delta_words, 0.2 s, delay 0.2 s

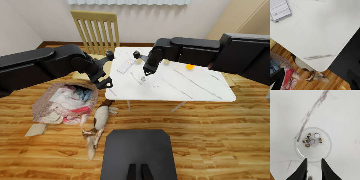R 71 394 344, -20 98 7, 39 1 92, 21. L -148 347 265, 28 94 19, 57 0 -82, 99. Base. Camera 468, 0 87 50, 100 0 0

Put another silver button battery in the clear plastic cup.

R right 34 up 4 near 21 tipaway 1 ccw 2 tipleft 1 open 5 L right 0 open 1
